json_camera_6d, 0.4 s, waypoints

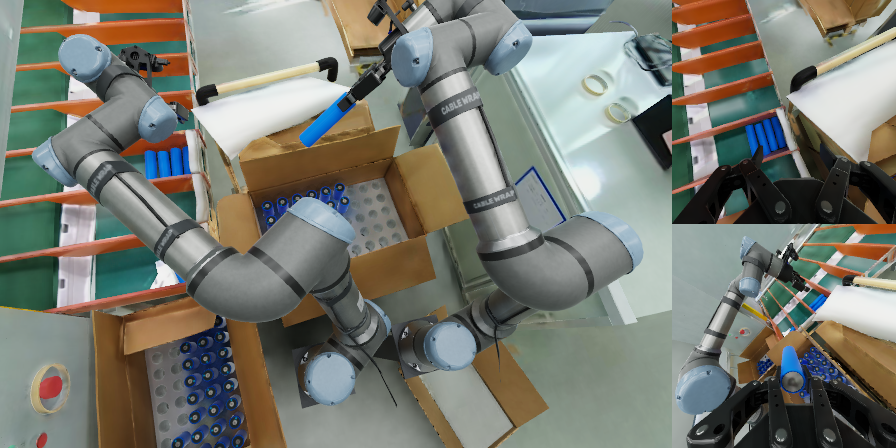R 18 -254 668, -74 53 41, 12 -50 86, 35. L -450 -280 844, -8 0 100, 99 10 8, 88. Camera 1083, 11 -35 -93
{"right": {"position": [0.018, -0.254, 0.668], "rotation": [-0.662, -0.684, -0.307, 0.121, -0.501, 0.857], "gripper": 0.035}, "left": {"position": [-0.450, -0.280, 0.844], "rotation": [0.101, -0.995, 0.010, 0.991, 0.101, 0.083], "gripper": 0.088}}

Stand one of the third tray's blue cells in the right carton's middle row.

{"right": {"position": [0.018, -0.254, 0.668], "rotation": [-0.661, -0.684, -0.307, 0.121, -0.502, 0.857], "gripper": 0.000}, "left": {"position": [-0.569, -0.236, 0.953], "rotation": [-0.112, -0.978, 0.179, 0.989, -0.093, 0.113], "gripper": 0.088}}
